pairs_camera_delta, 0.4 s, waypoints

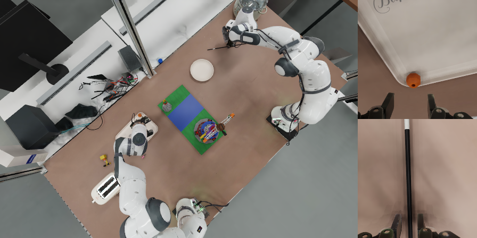R 435 -645 1262, 0 15 99, -18 -97 14, 21. L -298 1 1091, -23 -31 92, -88 47 -6, 42. Camera 1181, 0 -14 -99

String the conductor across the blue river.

R: position x=+1 y=+2 z=+9 rotation rx=+0.0 ry=+0.1 rz=+0.0 | L: position x=+0 y=+0 z=+0 grip=+1
